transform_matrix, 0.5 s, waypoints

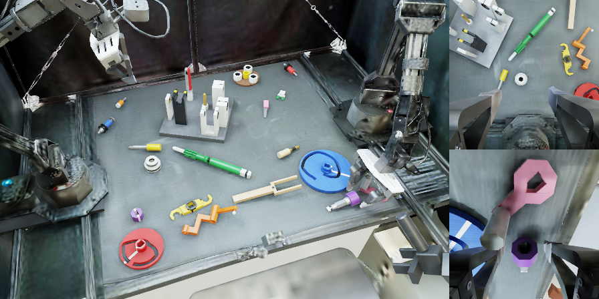R -255 -284 24, -3 31 -95, -100 -6 1, 51. L 19 236 354, 0 -39 -92, -100 0 0, 51. Camera -712 228 864, 64 -19 -74, -29 -96 0
right matrix: 0.059 -0.998 -0.027 -0.255 -0.949 -0.065 0.307 -0.284 -0.309 0.007 -0.951 0.024; gripper: 0.051
left matrix: -0.003 -1.000 0.003 0.019 -0.922 0.001 -0.387 0.236 0.387 -0.004 -0.922 0.354; gripper: 0.051

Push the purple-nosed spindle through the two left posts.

right matrix: 0.052 -0.998 -0.019 -0.252 -0.950 -0.056 0.307 -0.281 -0.307 0.002 -0.952 0.013; gripper: 0.050
left matrix: -0.004 -1.000 0.002 0.019 -0.923 0.003 -0.385 0.236 0.385 -0.004 -0.923 0.354; gripper: 0.050
